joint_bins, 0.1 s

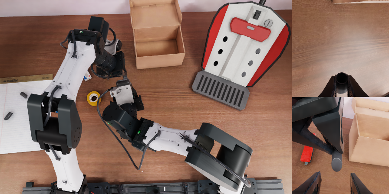R joints 59 111 58 21 51 17, 346 86 134, 94 7 -33, 12 -98 14, 33. L joints -12 118 101 -66 25 -16, 401 96 133, 2 -44 -90, 4 -90 44, 12. Camera 18 25 913, 35 -1 -94, -3 -100 0

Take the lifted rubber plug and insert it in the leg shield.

126 128 129 128 123 128 94 128 128 128 128 128 128 14
